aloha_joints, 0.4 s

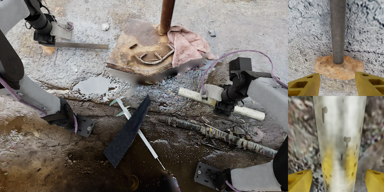R joints 16 103 58 -46 0 -76, 282 -230 21, 0 0 -100, 100 4 0, 62. L joints 32 97 66 -45 -7 104, 288 512 91, 14 23 -96, -93 -30 -21, 42. Camera 15 -5 708, 26 10 -96, 36 -93 -1
[0.556, 1.689, 1.158, -0.794, -0.124, 1.809, 0.45, 0.278, 1.796, 1.014, -0.795, 0.001, -1.330, 0.66]

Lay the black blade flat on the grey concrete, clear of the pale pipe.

[0.556, 1.689, 1.158, -0.794, -0.124, 1.809, 0.46, 0.278, 1.772, 1.039, -0.841, 0.002, -1.330, 0.68]
